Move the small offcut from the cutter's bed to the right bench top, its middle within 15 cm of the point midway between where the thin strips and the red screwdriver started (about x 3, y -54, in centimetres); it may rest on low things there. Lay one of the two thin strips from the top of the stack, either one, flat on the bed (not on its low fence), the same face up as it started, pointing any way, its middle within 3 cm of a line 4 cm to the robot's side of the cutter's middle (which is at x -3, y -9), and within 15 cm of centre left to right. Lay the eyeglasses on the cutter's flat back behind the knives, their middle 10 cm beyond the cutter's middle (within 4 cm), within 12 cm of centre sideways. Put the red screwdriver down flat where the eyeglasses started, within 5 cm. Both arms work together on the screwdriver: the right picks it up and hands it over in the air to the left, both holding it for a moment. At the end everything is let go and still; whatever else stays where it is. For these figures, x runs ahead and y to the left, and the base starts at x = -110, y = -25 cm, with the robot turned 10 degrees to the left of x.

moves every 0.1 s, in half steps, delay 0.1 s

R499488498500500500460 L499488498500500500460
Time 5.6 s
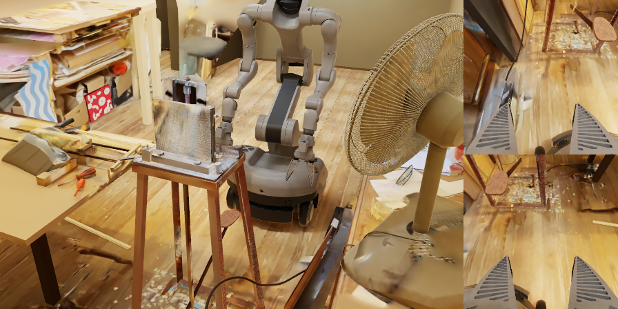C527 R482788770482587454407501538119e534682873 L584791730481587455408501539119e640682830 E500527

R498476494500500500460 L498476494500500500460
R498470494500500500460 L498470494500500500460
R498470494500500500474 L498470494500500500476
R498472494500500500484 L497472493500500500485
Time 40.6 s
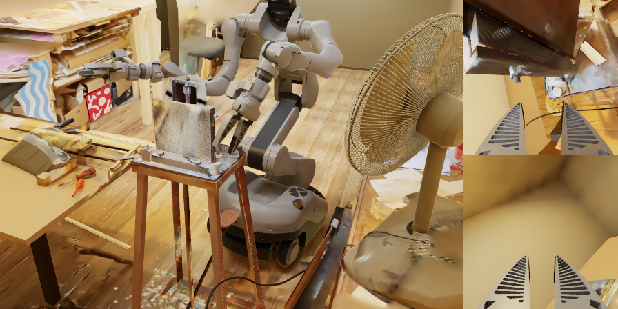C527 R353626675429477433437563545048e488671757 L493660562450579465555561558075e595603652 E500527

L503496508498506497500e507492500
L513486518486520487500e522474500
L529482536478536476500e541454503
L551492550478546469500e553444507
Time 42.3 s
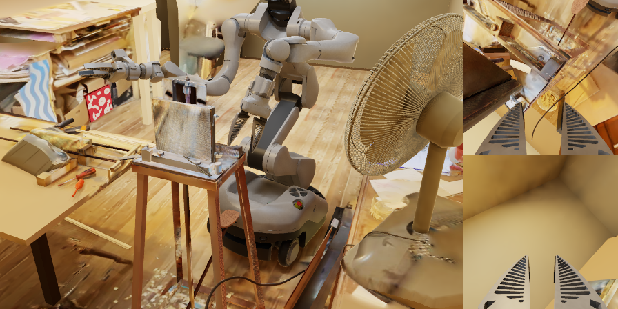C527 R353626675429477433437563545048e488671757 L505670584470591473594533504075e601586654 E500527

L457490537465552453500e410440514
L475476517468544457500e422442520
L487470502475528471500e446460518
L491478497488512489500e478480510
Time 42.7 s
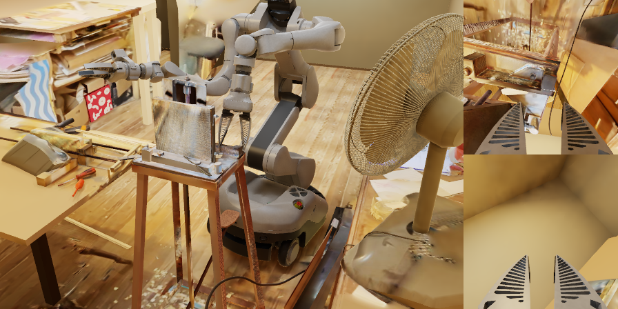C527 R353626675429477433437563545048e488671757 L500670589486592463596504473075e587578655 E500527

L496490498495504496500
L501496497
L502496496
L502498496
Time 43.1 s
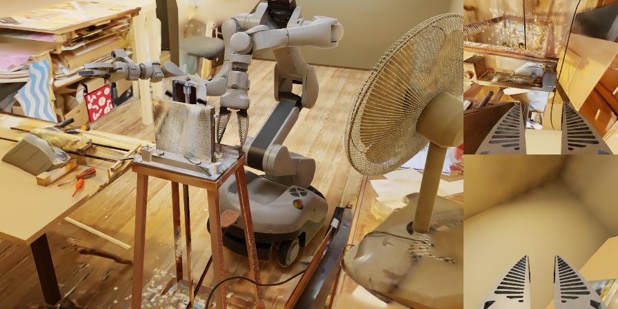C527 R353626675429477433437563545048e488671757 L499668589487591460595500470075e585576656 E500527

L502498496
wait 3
L497510499
L494522499
L491532501
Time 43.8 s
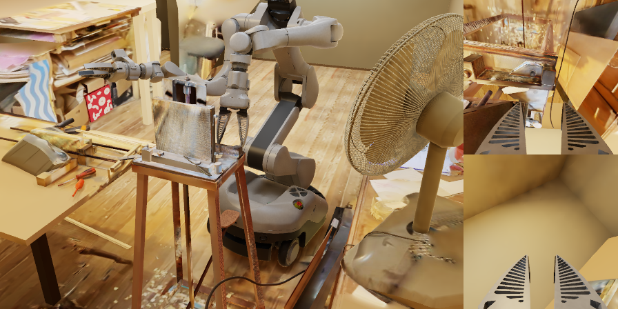C527 R353626675429477433437563545048e488671757 L499669588487590459595499470075e584576656 E500527

L492534503e483490507
L493534505e480484509
L481510501
L482516503
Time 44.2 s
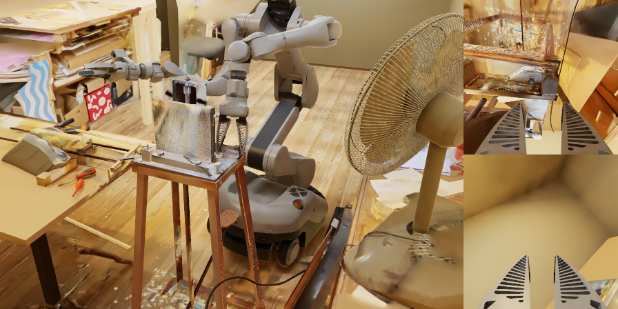C527 R353626675429477433437563545048e488671757 L498675588488590459595499470075e581576657 E500527

L490520502
L495524503
L495522503e486492507
L497522502e484488509
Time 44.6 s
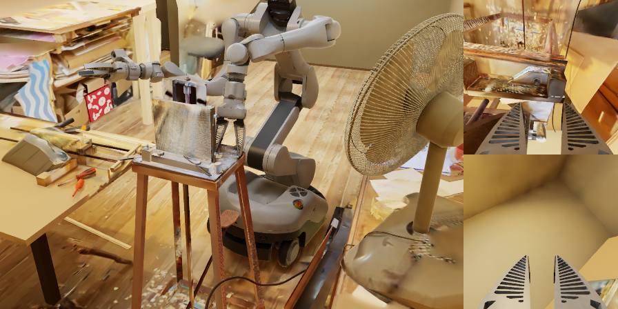C527 R353626675429477433437563545048e488671757 L497679588488590459595499470075e579576657 E500527

L497504499
L503506498501502502500
L509506496503504501500
L514506495503506501500
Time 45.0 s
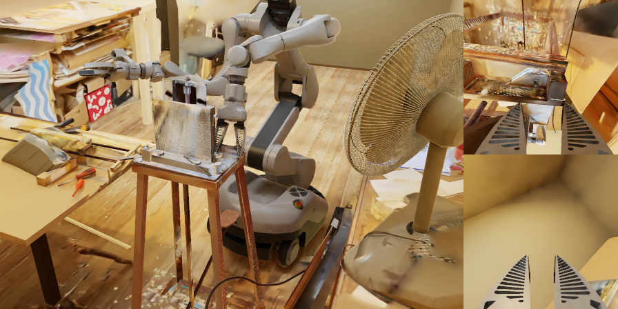C527 R353626675429477433437563545048e488671757 L497679588487590459595500468075e579574658 E500527

L517506493
L517506493500504500500e508490502
L515506494e507488503
L517504493502504499500
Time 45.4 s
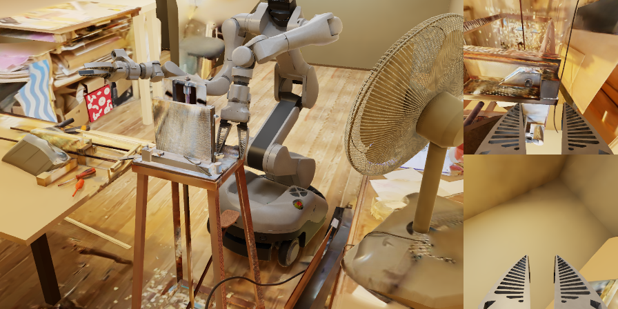C527 R353626675429477433437563545048e488671757 L500679586485590459594500465077e581573658 E500527

L514506495503506501500
L515506494
L517506493502504499500
L515506494502506499500
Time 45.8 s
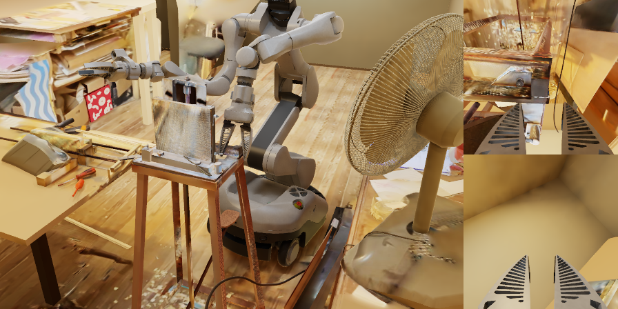C527 R353626675429477433437563545048e488671758 L502679585483590460593500462077e583572658 E500527

L517506493
L517506493500504500500
L515506494500506500500
L515506494
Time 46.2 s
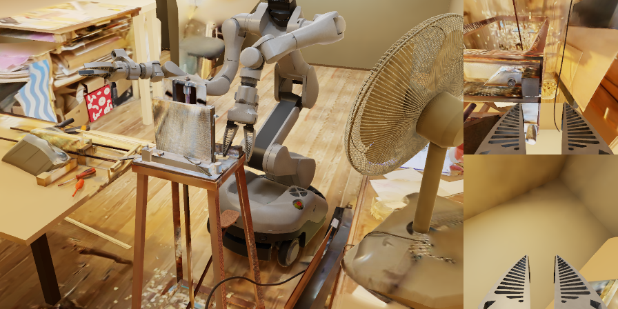C527 R353626675429477433437563545048e488671758 L504679583482590460591500459077e586572658 E500527

L512494499
L507482503
L501484504
L490484507501494502500
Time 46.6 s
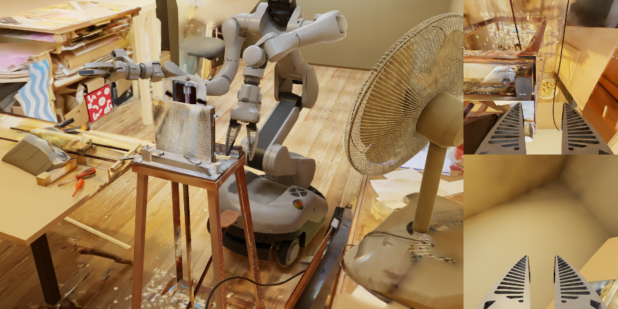C527 R353626675429477433437563545048e488671758 L506677583482590460591499458077e587571658 E500527

L484482511501488502500
L476476512498486501500
L476480512498488501500
L476480512499488503500
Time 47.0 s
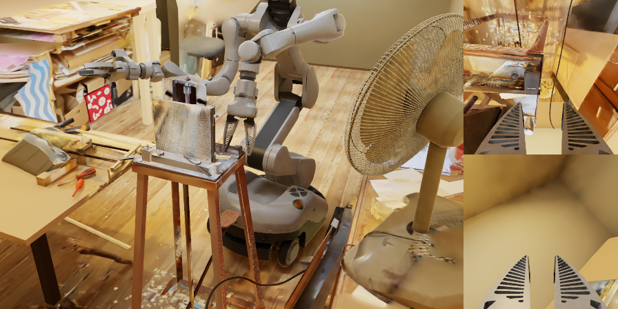C527 R353626675429477433437563545048e488671758 L504673584486590458594499466077e585570659 E500527

L476480512499486503500
L474478511499484503500
L476482512500486500500e464480515
L486492505500492500500e475484513
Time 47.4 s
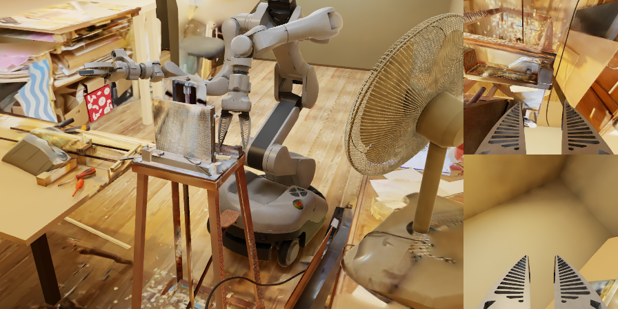C527 R353626675429477433437563545048e488671758 L501670587491590457597499477077e581568660 E500527

L488490501
L494498502
L495502503
L495502503
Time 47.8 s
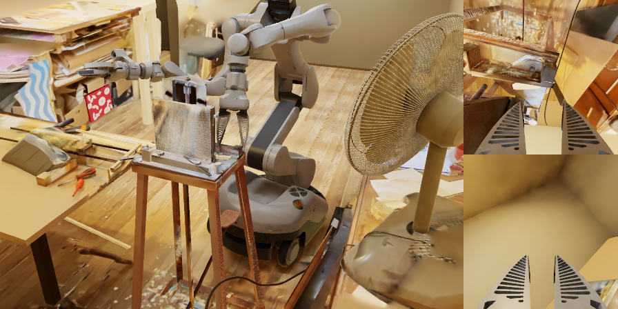C527 R353626675429477433437563545048e488671758 L500668586491589455597499477077e578567662 E500527

L495502503
L497502502
hold
hold
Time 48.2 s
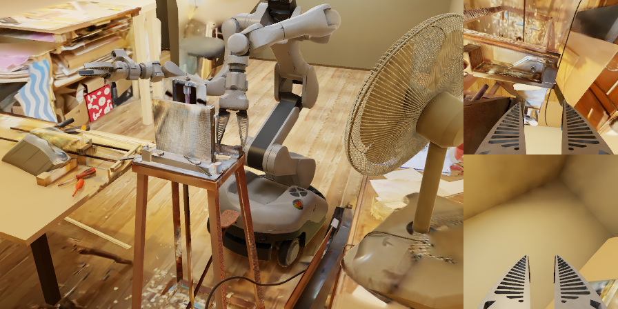C527 R353626675429477433437563545048e488671758 L499668587490589456597499478077e577567662 E500527

hold
L492512503507502500500
L486522505512502499500
L483532507514504495500
L484536509514504495500e439524511
L484536509514504495500e436526513
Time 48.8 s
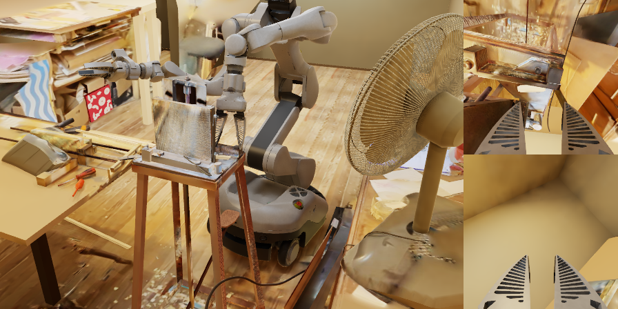C527 R353626675429477433437563545048e488671758 L497672587490593464597501476077e570570663 E500527

L481530508514504495500
L481536511514504495500
L488538511511504495500
L492536510508504494500
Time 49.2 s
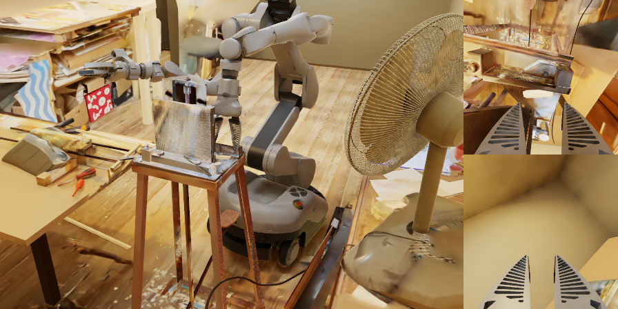C527 R353626675429477433437563545048e488671757 L493675588491595472597501474077e557577667 E500527

L494534512507502495500
L494534512e464534518
L496530508
L497520507502502499495
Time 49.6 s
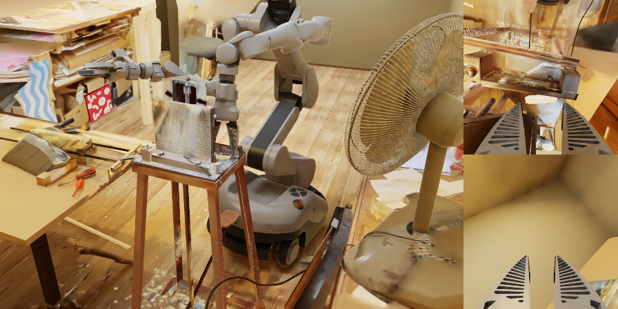C527 R353626675429477433437563545048e488671757 L491679588492596473597501474077e549584670 E500527

L502516506503502498495
L504512502501500497495
L506512501501500497495
L507510500501500497495
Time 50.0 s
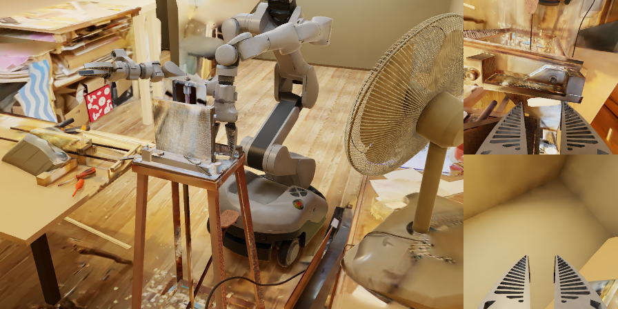C527 R353626675429477433437563545048e488671757 L490680589491596474596502473068e548585671 E500527

L507510500501500497495
L506508498501500497495
L504506499501500497495
L501504502502500499495
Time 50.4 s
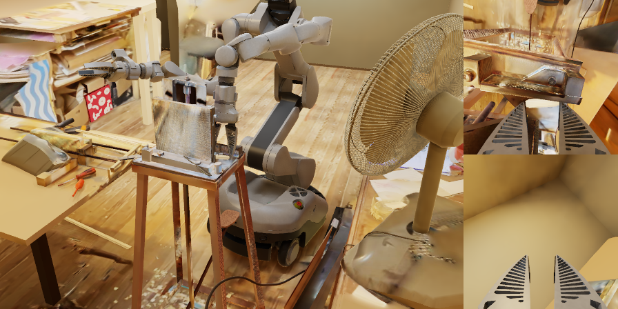C527 R353626675429477433437563545048e488671757 L491681589492596474596501474062e548586671 E500527

L500502500502500499495
L500502500500500500495
L502502499500500500495
L502502499500500500509
